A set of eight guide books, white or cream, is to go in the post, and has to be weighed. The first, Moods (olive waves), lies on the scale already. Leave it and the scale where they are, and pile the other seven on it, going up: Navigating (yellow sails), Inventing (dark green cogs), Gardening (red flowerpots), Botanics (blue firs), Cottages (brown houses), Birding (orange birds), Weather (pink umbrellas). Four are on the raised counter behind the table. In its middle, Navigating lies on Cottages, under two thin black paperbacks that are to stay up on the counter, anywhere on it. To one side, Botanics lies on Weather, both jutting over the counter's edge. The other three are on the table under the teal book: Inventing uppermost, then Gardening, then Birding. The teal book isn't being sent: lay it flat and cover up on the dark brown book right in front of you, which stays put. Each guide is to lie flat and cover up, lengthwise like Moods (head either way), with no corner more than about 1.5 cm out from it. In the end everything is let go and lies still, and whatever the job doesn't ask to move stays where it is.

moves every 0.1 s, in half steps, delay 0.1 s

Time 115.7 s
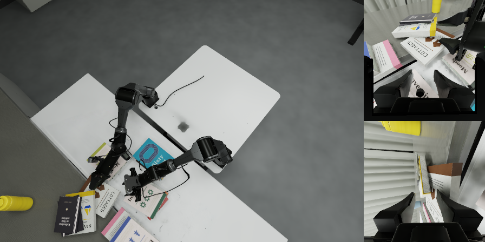C567 R393757271445532423517595527049 L428761268428565475471504596048

R486498473
R486500470
R487502471
R486502473
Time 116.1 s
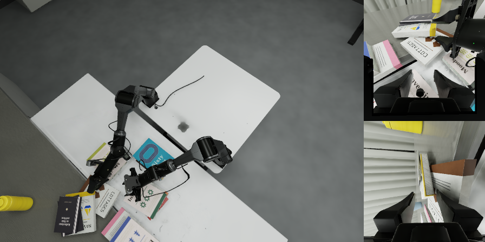C567 R392757266444531423516595526049 L428761268428565475471504596048

R484500474 L494500500496504498500
R486498473 L487500501492508497500
R491498481 L482498501487512495500
R498496491 L480496502485512495500
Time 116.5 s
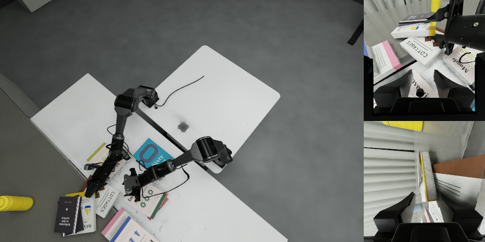C567 R389758262444531423516595527049 L427762268428564475474507596048

R499498499500496497493 L481496503485514495500
R500500500500496497493 L481498503486512494500
R501502501499496499475 L483498502485514492500
R504500504499496499478 L483498502486512494500
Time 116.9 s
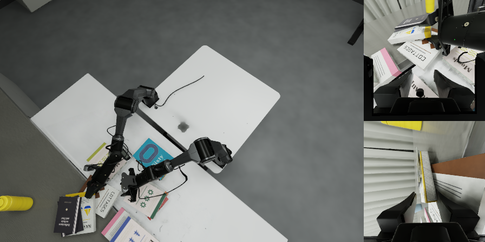C567 R390759262444532423517595527034 L424761268427564475481516597048

R501486504499498499467 L483498502483514494500
R500470503499498499474 L483496502483514494500
R500464503500498500475 L482498501483514494500
R499458501499498499475 L480500499485512492500
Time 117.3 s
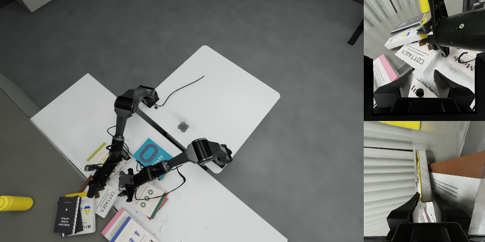C567 R390760262444533423517595528026 L421762268427564476489524596048

R499458501 L485504495487510495500
R500460500 L489506494492506497500
R501460501 L490506493494504497500
R501462501 L489502491
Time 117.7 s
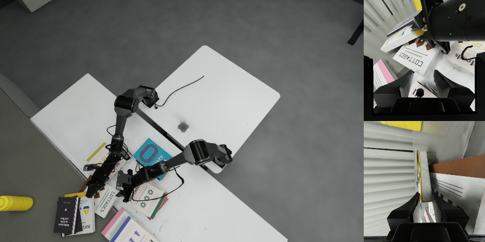C567 R389758262444533424518594528025 L419765267428565476495530595048

R501462501496496501490 L489500488496502501500
R503462500496496501490 L491500490
R501464499496496501490 L493496493
R501466499496496501490 L495488491
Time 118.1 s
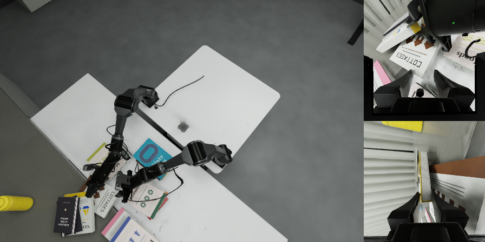C567 R389757262444533424517594528024 L418767267429566476497532595048

R503468500496496501490 L496482493
R503468500496496501490 L496484493
R503468500496496501490 L496484493
R503472500 L496484493
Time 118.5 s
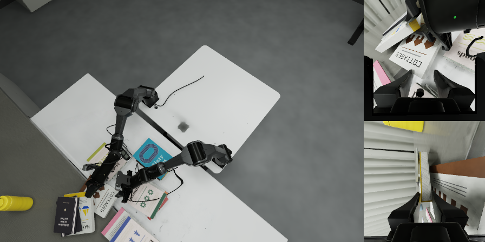C567 R389755262443532424517595527023 L418767267429566476497532595048

R504482499 L497486494
R503492497 L499490496
R504496496 L500494500
R506496497 L500494500
